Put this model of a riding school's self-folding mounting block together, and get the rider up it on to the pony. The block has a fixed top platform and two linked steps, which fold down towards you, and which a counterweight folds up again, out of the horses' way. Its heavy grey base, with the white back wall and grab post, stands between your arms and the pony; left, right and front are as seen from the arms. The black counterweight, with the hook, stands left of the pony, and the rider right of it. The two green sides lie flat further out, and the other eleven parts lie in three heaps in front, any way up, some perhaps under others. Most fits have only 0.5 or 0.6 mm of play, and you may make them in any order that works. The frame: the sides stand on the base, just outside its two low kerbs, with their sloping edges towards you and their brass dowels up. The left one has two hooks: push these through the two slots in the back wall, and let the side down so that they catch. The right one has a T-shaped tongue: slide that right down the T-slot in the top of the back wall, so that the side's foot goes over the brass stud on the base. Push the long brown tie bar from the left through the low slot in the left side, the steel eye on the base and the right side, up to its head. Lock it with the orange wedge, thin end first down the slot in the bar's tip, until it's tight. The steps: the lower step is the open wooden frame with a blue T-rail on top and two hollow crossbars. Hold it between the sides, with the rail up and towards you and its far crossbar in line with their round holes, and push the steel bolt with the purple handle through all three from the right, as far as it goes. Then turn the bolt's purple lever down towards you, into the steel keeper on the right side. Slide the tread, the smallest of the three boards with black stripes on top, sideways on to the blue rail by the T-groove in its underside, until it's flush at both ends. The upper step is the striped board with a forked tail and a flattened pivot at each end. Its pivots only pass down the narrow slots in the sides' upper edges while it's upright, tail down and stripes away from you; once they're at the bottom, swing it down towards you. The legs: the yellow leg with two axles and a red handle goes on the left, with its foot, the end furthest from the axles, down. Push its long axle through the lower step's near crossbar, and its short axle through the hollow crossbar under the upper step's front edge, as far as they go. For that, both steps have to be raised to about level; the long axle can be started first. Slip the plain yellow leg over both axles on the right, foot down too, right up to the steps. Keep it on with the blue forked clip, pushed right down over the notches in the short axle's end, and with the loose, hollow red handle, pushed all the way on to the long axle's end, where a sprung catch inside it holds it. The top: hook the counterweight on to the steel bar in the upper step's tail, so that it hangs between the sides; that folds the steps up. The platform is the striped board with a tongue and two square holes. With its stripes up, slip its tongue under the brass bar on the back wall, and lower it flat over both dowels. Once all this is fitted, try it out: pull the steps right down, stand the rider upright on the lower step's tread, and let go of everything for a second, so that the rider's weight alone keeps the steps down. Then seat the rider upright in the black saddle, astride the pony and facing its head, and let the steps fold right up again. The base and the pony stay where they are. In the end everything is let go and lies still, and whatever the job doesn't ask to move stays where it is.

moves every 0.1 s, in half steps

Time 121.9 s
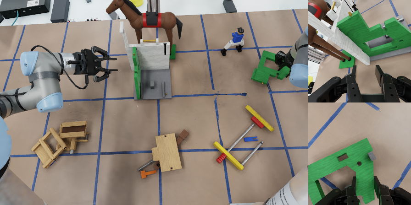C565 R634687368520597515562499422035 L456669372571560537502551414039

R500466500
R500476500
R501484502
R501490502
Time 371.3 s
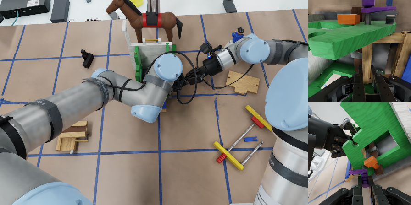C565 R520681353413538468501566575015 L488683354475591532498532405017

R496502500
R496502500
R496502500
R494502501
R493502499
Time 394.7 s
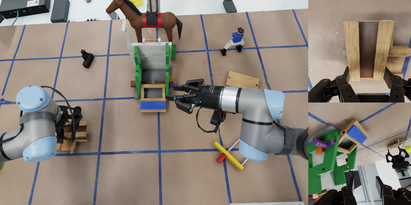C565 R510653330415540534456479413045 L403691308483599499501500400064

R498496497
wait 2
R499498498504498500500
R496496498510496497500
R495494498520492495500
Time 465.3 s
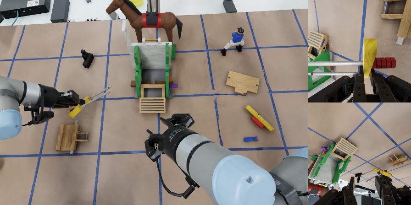C565 R498630293458575552427507432043 L422677333552583519416554491014

L414490514530496524490
L445492508521498516490
L468496504510498510490
L482498501506500506490
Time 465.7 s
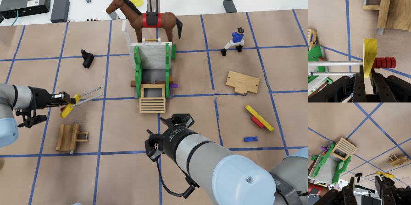C565 R498630293459575552427507432043 L414676334545585528413548495014

L491498500
L495498498
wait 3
L497502502
L489506509505498504490
L474514519509498508490
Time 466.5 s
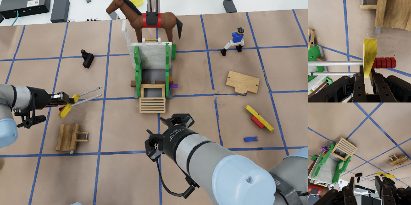C565 R498630293459575552427507432043 L412676335544585529412547496014

L458522531514498513490
L442530540520496519490
L426534549524496523490
L414538555529496527490
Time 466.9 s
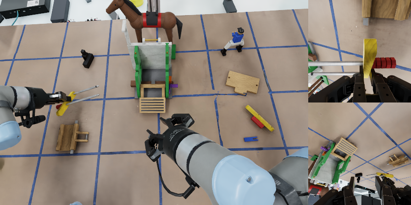C565 R498630293459575552427507432043 L406679339538585536409541498014

L403538557534494531490
L399536557536494535490
L394532553537492537490
L396526547538492538490
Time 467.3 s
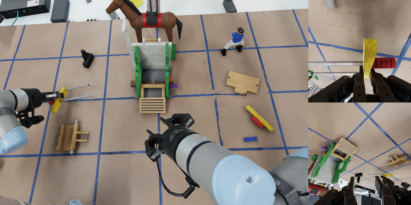C565 R498630293459575552427507432043 L394683346525584549404528501014

L399520541538492538490
L404514534535492538490
L414508526533492534490
L423502518529492532490
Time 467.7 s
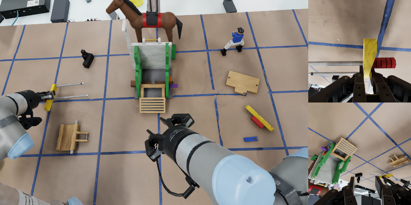C565 R498630293459575552427507432043 L383685350510578562401513501014

L434500514526492529490
L448498509520494523490
L462498506514496517490
L476498502510496510490
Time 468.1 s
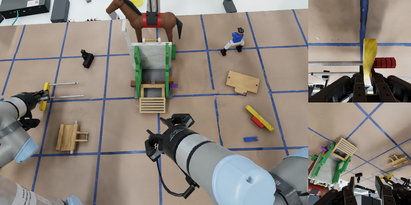C565 R498630293459575552427507432043 L376685352501573569400502499014

L487500501506498506490
L493500499
hold
hold
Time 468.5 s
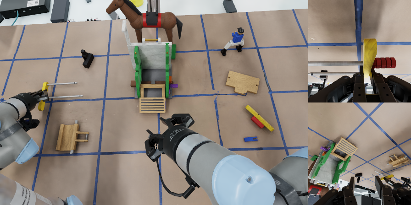C565 R498630293459575552427507432043 L375684352499571570400501498014

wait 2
L500508500
L500512500
L500516500
L500518500
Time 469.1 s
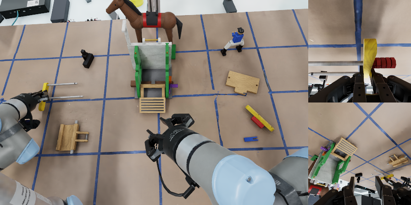C565 R498630293459575552427507432043 L375686352499571570400501498014

L500518500
L500516500
L500516500
L500514500
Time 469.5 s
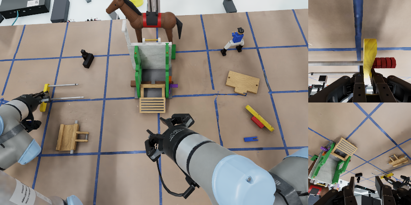C565 R498630293459575552427507432043 L375688352499571570400501498014

L500512500
L501510502
L501508502
L501508502
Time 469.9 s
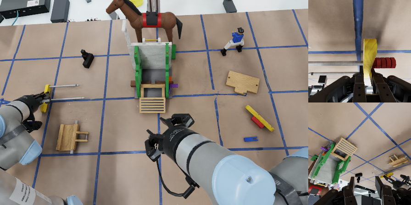C565 R498630293459575552427507432043 L375689352499571570400501498014

L501506502
L501506502502502499490
L501506502
L501508502
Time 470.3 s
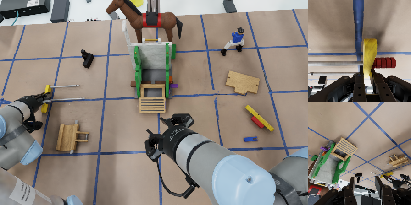C565 R498630293459575552427507432043 L375690352499571570400501498014

L499506503
L499506503
L498506501
L499506503
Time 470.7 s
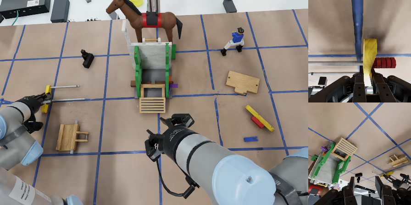C565 R498630293459575552427507432043 L375691352500571570400501499014

L499506503
L501506502
hold
hold
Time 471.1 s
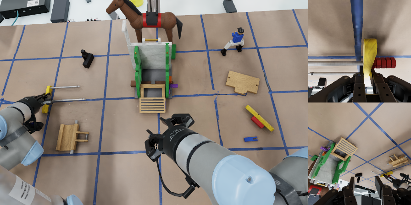C565 R498630293459575552427507432043 L375692352500571570400501499014

hold
hold
hold
hold
L501498502500500500530
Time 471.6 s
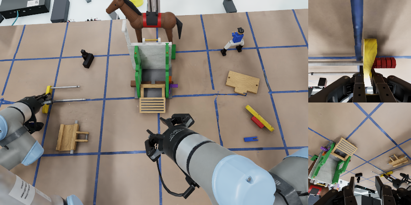C565 R498630293459575552427507432043 L375692352500571571400501499014

L500498500500500500530
L500498500500500500530
L500500500500500500530
L498500501500500500522
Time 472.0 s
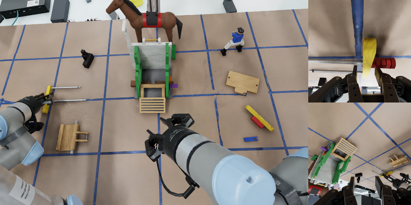C565 R498630293459575552427507432043 L375692352500571571400501499040

L498500501500500500507
L498500501
L499500498
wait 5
L500492491
L500482484
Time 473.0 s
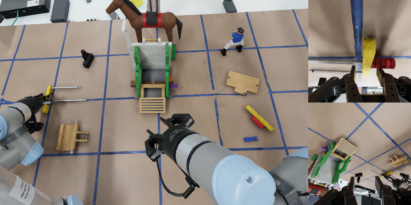C565 R498630293459575552427507432043 L375692351500571571400501499043

L500474475
L500470472
L505468468500504500500
L508468466499508503500
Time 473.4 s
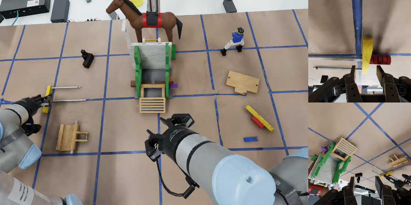C565 R498630293459575552427507432043 L375689348500571571400501499043

L510470465499510503500
L511470462499514503500
L512472464499514503500
L519480464498520504500
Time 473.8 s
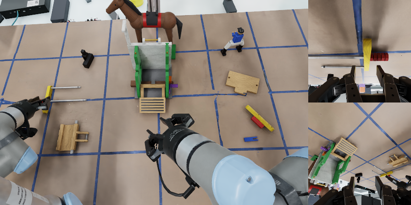C565 R498630293459575552427507432043 L376685344503571570400500504043

L524486466498526504500
L530490464496534505500
L526494474498528504500
L528496473496530505500
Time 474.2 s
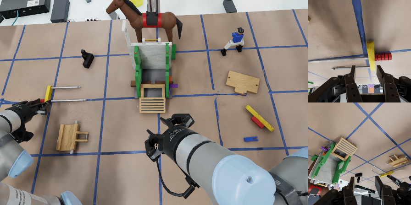C565 R498630293459575552427507432043 L379684340510572568401498516043

L528496473496530505500
L532498471496534505500
L527498475498528504500
L528498473498530504500
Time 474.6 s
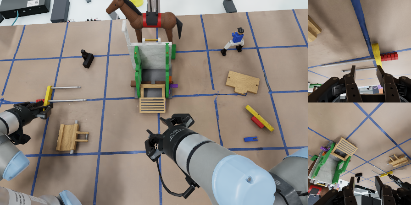C565 R498630293459575552427507432043 L383684336517574565404497528043

L530498472496532505500
L532498468496534505500
L528498473496530505500
L530496472496530505500
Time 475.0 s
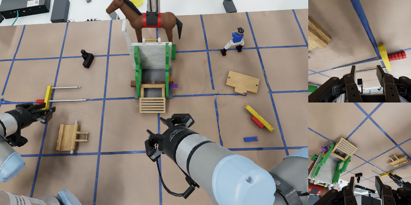C565 R498630293459575552427507432043 L386684333524575561409496541043

L532496471496532505500
L533496470496534505500
L528498473497530502500
L528498473498530504500
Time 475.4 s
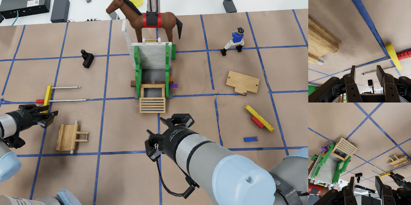C565 R498630293459575552427507432043 L390684329531577556415495552043

L530496472498532504500
L531496469496534505500
L526496474496530505500
L528496473496532505500
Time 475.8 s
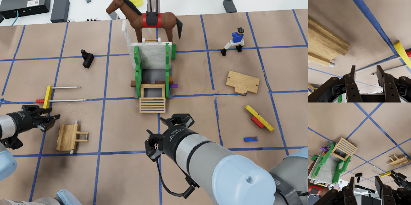C565 R498630293459575552427507432043 L394683325536578551423495563043

L530496472496532505500
L532496468496534505500
L528498473496530505500
L527498471496532505500
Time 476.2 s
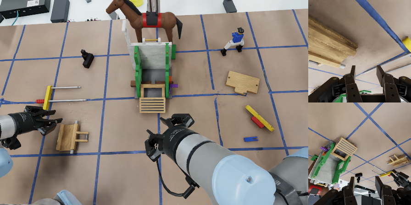C565 R498630293459575552427507432043 L397683322541580544432495573043

L529498470496532505500
L531496469496534505500
L528496473498530504500
L528496473496532505500
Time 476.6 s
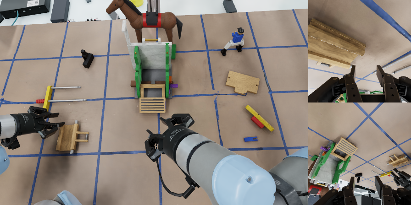C565 R498630293459575552427507432043 L401683318545581537442496581043

L529496470497532506500
L531496469497534506500
L526498474497530506500
L528498473496532505500
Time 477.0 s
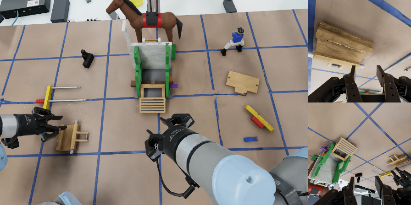C565 R498630293459575552427507432043 L405683314548583529453496588043

L527498471496532505500
L527496471496532505500
L525496472496530505500
L525496475498528504500
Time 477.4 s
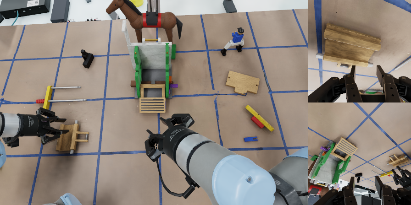C565 R498630293459575552427507432043 L408683311550584521465497594043

L523498476498528504500
L522498478498526504500
L519498480498524504500
L518498483498522504500
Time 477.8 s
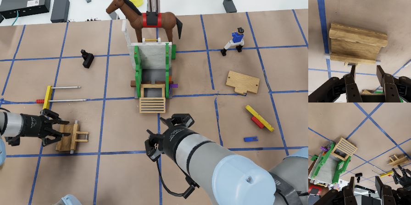C565 R498630293459575552427507432043 L411682308551585515475498597043

L516498484498520504500
L514498485498518504500
L514498488498516504500
L512498489499516503500
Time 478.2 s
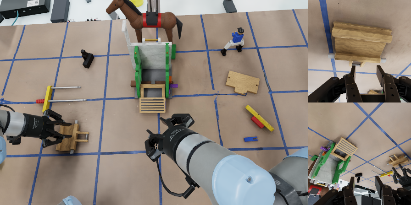C565 R498630293459575552427507432043 L413682306551585510483498599043

L510498490499514503500
L508498491499512503500
L507498492499512503500
L506498494499510503500
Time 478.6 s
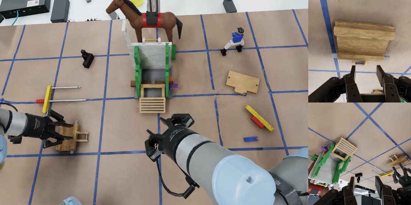C565 R498630293459575552427507432043 L414682304551586507488499599043

L506498494499510503500
L504498495498508501500
L504498495498508501500
L504498495498508501500
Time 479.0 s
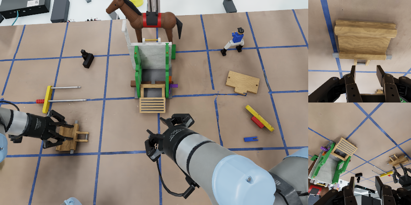C565 R498630293459575552427507432043 L415682304550586505492499600043

L502498496498506501500
L504498495499506503500
L504498495501506502500
L505498497501508502500
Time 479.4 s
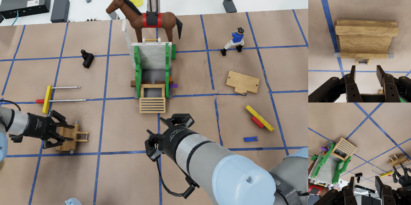C565 R498630293459575552427507432043 L415682303550586503494500600043

L505498497501508502500
L504500495498508501500
L504498495498508501500
L502498496498506501500
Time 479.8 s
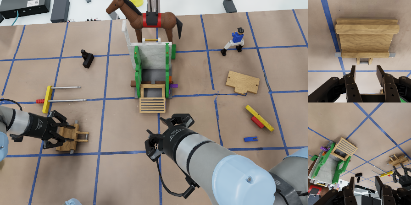C565 R498630293459575552427507432043 L416682302550587501497500600043

hold
hold
hold
hold
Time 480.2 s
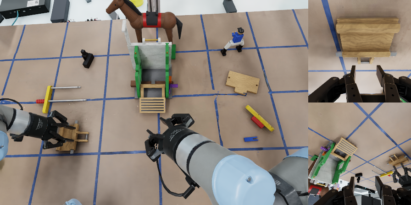C565 R498630293459575552427507432043 L416682302550587500499500600043

hold
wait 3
L505510502500500500514
L510520501501500502513
L513526502501500502513
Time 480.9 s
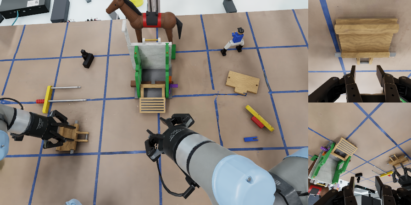C565 R498630293459575552427507432043 L416683302549587500499500600049

L516530500500500500513
L515528498
L515526498
L515524498
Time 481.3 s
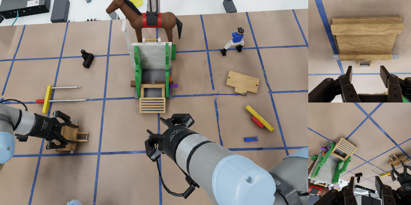C565 R498630293459575552427507432043 L418686302549587500499500600057

L513524499
L513522499
L513520499
L511518499
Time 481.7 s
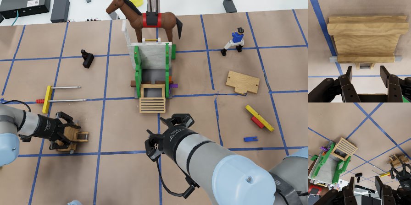C565 R498630293459575552427507432043 L419688302549587500499500600057

L511516499
L511516499
L511514499
L508512498
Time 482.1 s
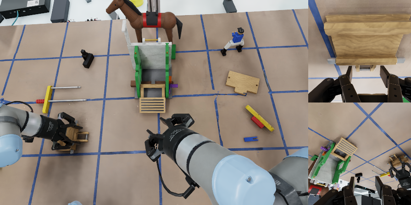C565 R498630293459575552427507432043 L420690303549587500499500600057

L508512498
L508510498
L506510499
L506508499
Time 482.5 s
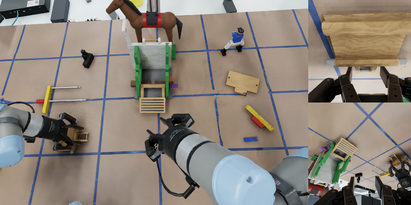C565 R498630293459575552427507432043 L421691302549587500499500600057

L506508499
L506508499
L506508499
L506508499
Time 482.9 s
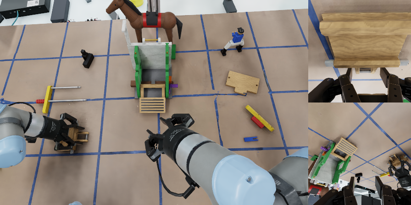C565 R498630293459575552427507432043 L421692303549587500499500600057

L506508499
L506508499
L508508498
L505508497
